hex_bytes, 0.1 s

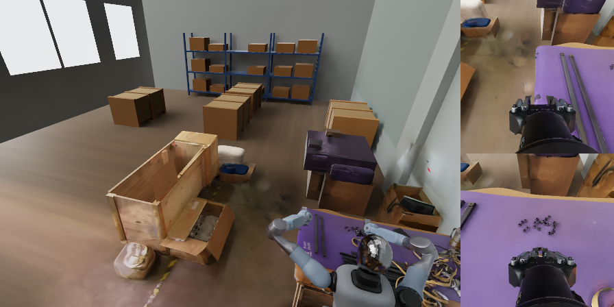R 1080 1528 1378, 14 82 55, 97 -1 -23, 10. L 603 1451 1428, 18 82 54, 95 -1 -30, 42. Camera 1565, 0 47 88, 100 0 0

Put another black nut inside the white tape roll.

7D47FF7EE8007F97FCFFF800800800800800800977
